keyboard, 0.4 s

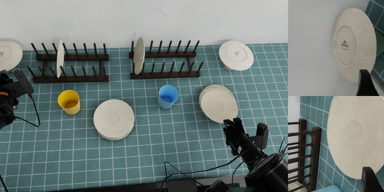R 377 815 273, -7 63 77, 19 77 -62, 27. L -417 773 415, -29 49 82, 29 86 -41, 32. Camera 910, 8 90 42, 100 -9 0

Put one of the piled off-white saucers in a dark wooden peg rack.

R> d6 f4 s10 e3 j2 L> a6 s2 e1 j3
